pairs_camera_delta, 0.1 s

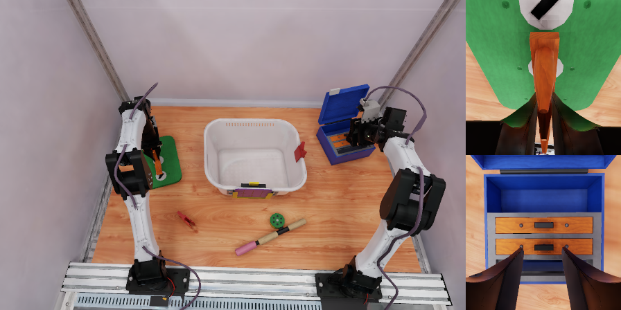R 467 -70 1036, -18 -27 94, 97 -22 12, 44. L -305 6 1065, 1 52 86, 96 -24 13, 14. Camera 970, -1 -51 -86

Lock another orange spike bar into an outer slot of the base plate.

R: position x=+0 y=+0 z=+0 grip=+1 | L: position x=-3 y=-9 z=+5 rotation rx=+1.3 ry=+0.0 rz=+0.1 grip=-14
